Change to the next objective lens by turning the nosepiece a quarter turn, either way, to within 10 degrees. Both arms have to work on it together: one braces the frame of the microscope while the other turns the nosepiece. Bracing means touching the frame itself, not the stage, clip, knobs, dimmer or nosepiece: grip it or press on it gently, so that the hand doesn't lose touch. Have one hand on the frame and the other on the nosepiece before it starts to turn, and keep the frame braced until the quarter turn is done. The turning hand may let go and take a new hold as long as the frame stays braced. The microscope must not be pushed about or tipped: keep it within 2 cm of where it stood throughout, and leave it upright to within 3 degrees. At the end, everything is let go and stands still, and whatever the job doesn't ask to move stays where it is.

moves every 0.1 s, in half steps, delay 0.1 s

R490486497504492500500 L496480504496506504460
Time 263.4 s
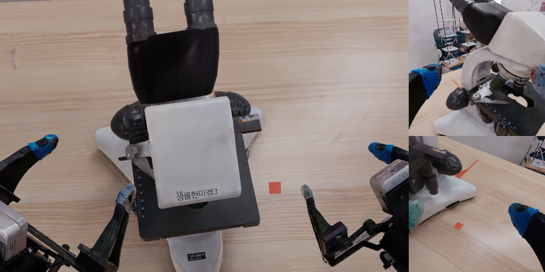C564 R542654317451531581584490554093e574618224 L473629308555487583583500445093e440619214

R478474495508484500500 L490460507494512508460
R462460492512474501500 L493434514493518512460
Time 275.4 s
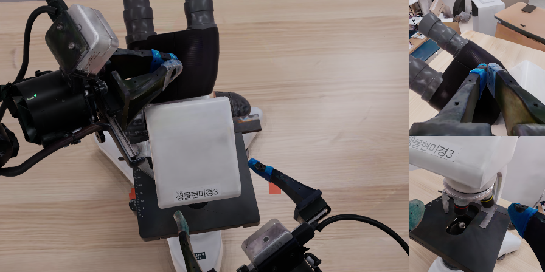C564 R504642305441499581580484558092e569623226 L496614327584521550551501414000e417575271

L492524500494496508500
L492524500496498508500
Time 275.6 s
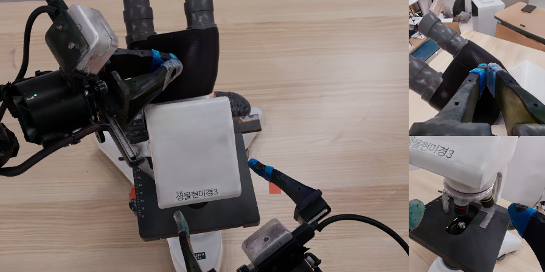C564 R504642305441499581580484558092e569623226 L496614327584521551551501414000e417575271

L490524499494498508500
L490524501494498508500
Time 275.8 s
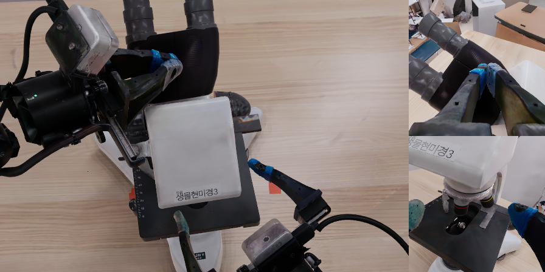C564 R504642305441499581580484558092e569623226 L496614327584521551551501414000e417575271

L492504500494498508500
L492484500494496508500
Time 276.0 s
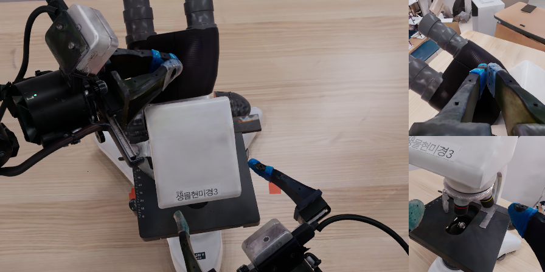C564 R504642305441499581580484558092e569623226 L495614327584522550551501414000e417574271

L486462495498498506500
L484444493
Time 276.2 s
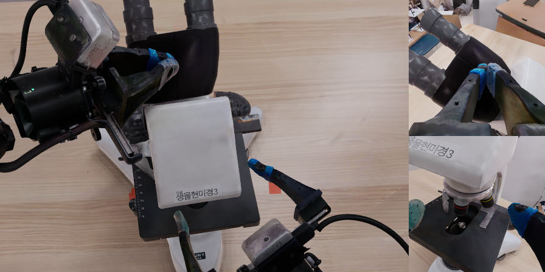C564 R504642305441499581580484558092e569623226 L494613328582526551553500415000e416574269

L477444485504500498540
L467448480504500498540e476546430
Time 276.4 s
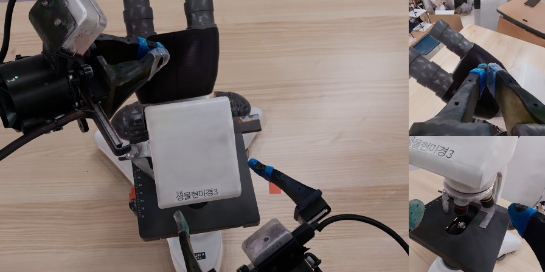C564 R504642305441499581580484558092e569623226 L492608327582527551553501415005e415574264

L463460480502498498540e478560431
L465462482502498496540
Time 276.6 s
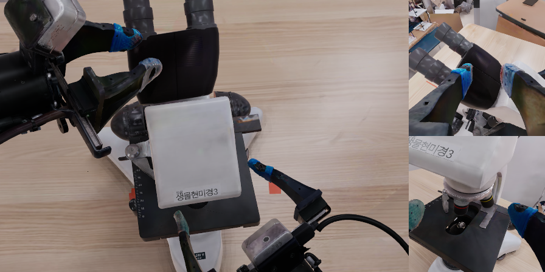C564 R504642305441499581580484558092e569623226 L488604325582527551553501415036e412578258

L479478487500498498540
L488486493498498498535
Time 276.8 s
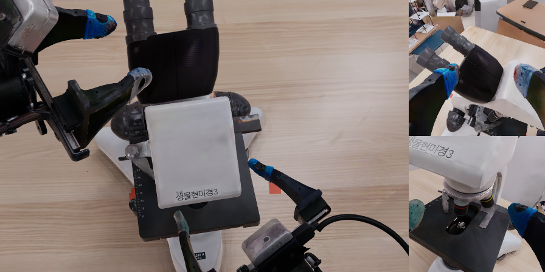C564 R504642305441499581580484558092e569623226 L485602323582526552553502415066e411583253

L498494496496500500519
L500496498496500500507
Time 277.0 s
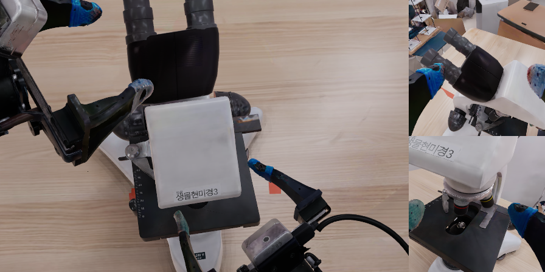C564 R504642305441499581580484558092e569623226 L484601323582525552553502416089e411584251

hold
hold
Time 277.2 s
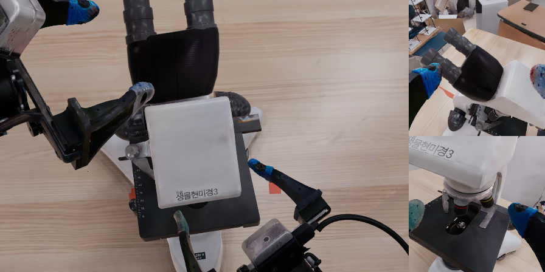C564 R504642305441499581580484558092e569623226 L484601323582525552554502416092e411585251

L502496498
hold
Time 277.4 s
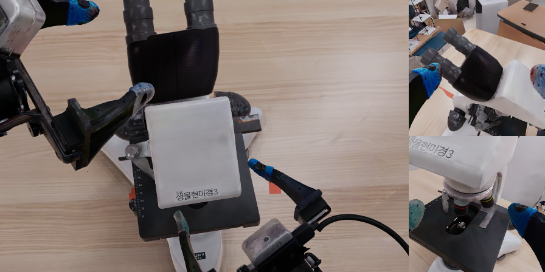C564 R504642305441499581580484558092e569623226 L484601322582525552553502416092e411585251

hold
hold
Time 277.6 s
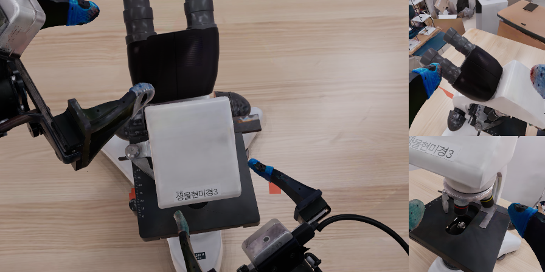C564 R504642305441499581580484558092e569623226 L484601322582525552553502416092e411585251

hold
hold
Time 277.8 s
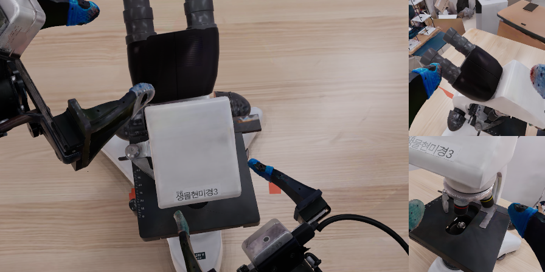C564 R504642305441499581580484558092e569623226 L484601322582525552553502416092e411585251

hold
hold
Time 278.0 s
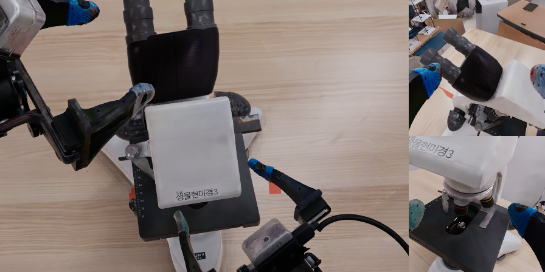C564 R504642305441499581580484558092e569623226 L484601322582525552553502416092e411585251

hold
hold
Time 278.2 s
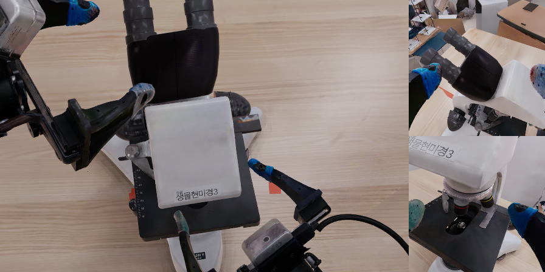C564 R504642305441499581580484558092e569623226 L484601322582525552553502416092e411585251

done
